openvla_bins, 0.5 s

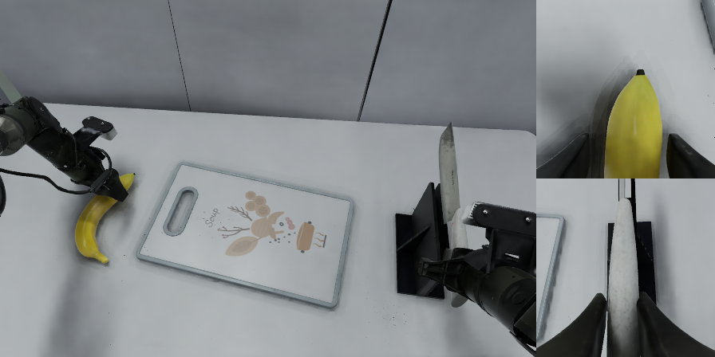R 256 109 568, 5 -8 100, 99 16 -4, 18. L -302 23 826, 34 53 78, 78 30 -55, 50. Camera 710, 0 -58 -82

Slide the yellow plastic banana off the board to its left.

128 132 134 121 131 126 0 117 108 99 138 122 127 142
